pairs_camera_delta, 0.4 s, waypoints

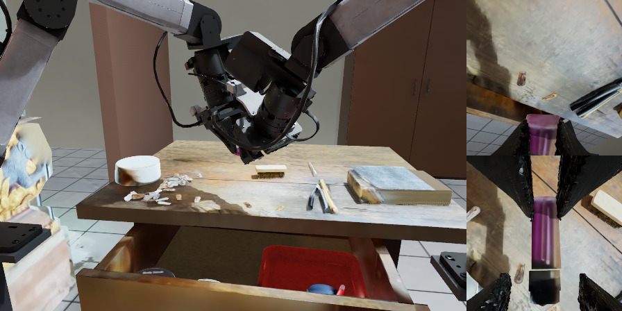R 42 -5 632, -22 51 83, 82 -36 44, 49. L 8 -19 684, 33 93 13, 80 -35 48, 21. Camera 287, 0 -96 -29

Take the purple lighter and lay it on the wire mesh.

R: position x=-4 y=+5 z=+10 rotation rx=-0.1 ry=-0.9 rz=-0.2 grip=+1 | L: grip=-12
